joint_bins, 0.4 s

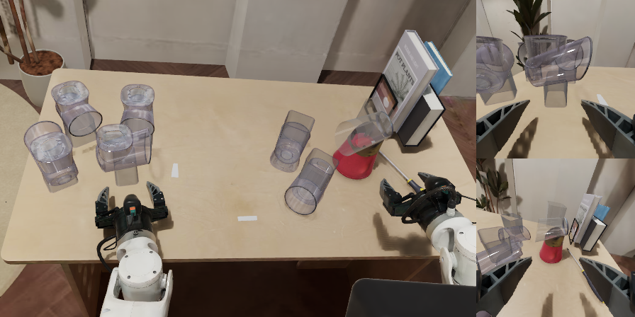R joints -97 -69 98 -114 6 37 15, 521 -264 168, 92 12 -37, 20 -96 18, 85. L joints 100 -77 -89 -91 -16 2 17, 507 333 40, 93 27 -23, 28 -96 0, 82. Camera -27 188 851, 63 -10 -77, 2 -99 14

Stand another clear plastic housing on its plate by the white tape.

128 128 128 128 128 128 128 255 109 129 129 148 127 127 124 249
